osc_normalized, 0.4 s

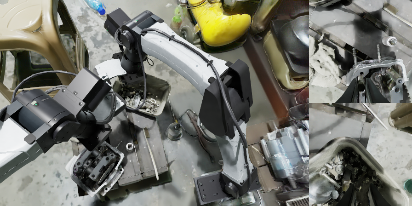R 371 -39 86, -5 25 -97, 96 28 2, 16. L 212 51 156, 11 -24 -97, -82 -58 5, 10. Camera 57 -2 716, 33 -18 -93, -21 -97 11

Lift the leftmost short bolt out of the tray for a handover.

[-0.040, -0.026, -0.079, -0.016, 0.042, -0.007, 0.67, -0.033, 0.017, -0.056, 0.108, 0.067, 0.049, 1.00]
